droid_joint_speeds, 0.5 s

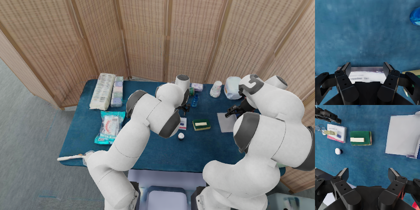R joints -35 -4 11 -137 23 117 -92, 414 -356 211, -7 40 -91, 15 -90 -41, 84. L joints -46 37 18 -107 -22 136 -58, 532 -60 41, -10 -2 -99, -3 -100 2, 68. Camera -187 40 1156, 57 4 -82, 7 -100 0

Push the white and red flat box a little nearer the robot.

[0.00, 0.00, 0.00, 0.00, 0.00, 0.00, 0.00, 0.01, -0.02, -0.24, 0.07, 0.10, 0.15, -0.32, -0.09, 0.00]
